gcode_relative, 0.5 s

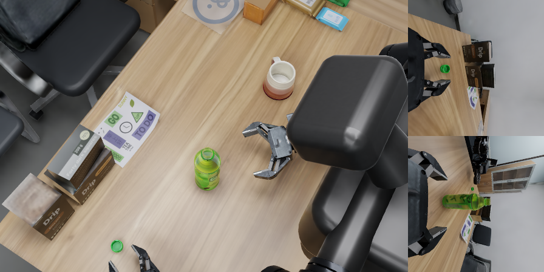R 249 -104 101, 71 66 -26, 68 -73 1, 107. L 372 257 56, 90 -36 -26, -37 -93 0, 57. Camera 103 331 1204, 22 -36 -91, -86 -52 0

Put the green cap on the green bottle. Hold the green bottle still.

T1 G91 G1 X1.0 Y2.6 Z-0.7 A0.4 B0.2 C0.0 S106.6
T2 G91 G1 X0.3 Y0.0 Z0.1 A0.0 B0.0 C0.0 S56.0
